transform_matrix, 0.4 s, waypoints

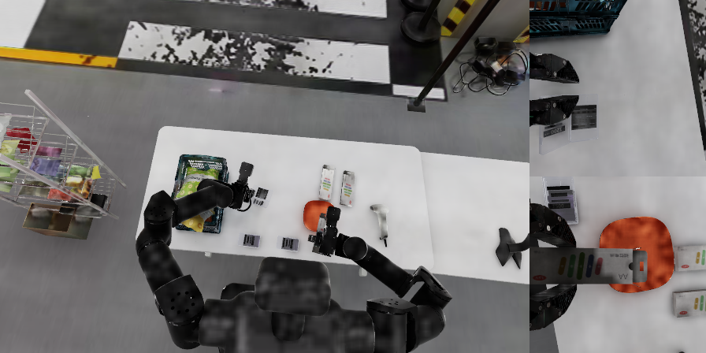R 317 -171 82, 19 -4 -98, -18 -98 1, 54. L 519 158 73, 41 -11 -90, -23 -97 1, 19. Camera 36 59 1457, 37 2 -93, 8 -100 1
right matrix: 0.965 -0.181 0.190 0.317 -0.176 -0.983 -0.044 -0.171 0.195 0.009 -0.981 0.082; gripper: 0.054
left matrix: 0.880 -0.235 0.413 0.519 -0.209 -0.972 -0.107 0.158 0.427 0.008 -0.904 0.073; gripper: 0.019

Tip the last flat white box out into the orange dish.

right matrix: 0.962 -0.196 0.188 0.312 -0.192 -0.981 -0.041 -0.145 0.192 0.003 -0.981 0.068; gripper: 0.043
left matrix: 0.880 -0.233 0.414 0.519 -0.207 -0.972 -0.107 0.158 0.427 0.008 -0.904 0.073; gripper: 0.020
